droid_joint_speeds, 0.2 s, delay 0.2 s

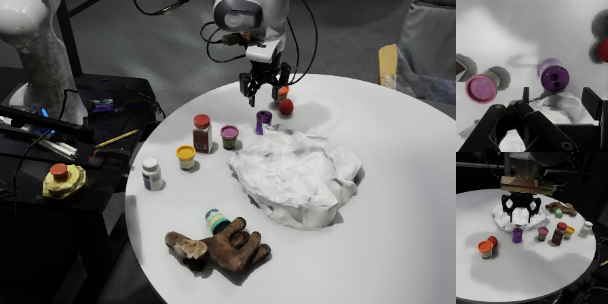R joints 14 20 2 -126 -2 147 67, 530 154 110, -1 0 -100, 77 64 -1, 68. Camera 701 -905 906, -18 71 -68, 97 25 0

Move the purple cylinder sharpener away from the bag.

[0.02, 0.13, -0.02, 0.03, 0.00, 0.11, 0.00, 0.23]
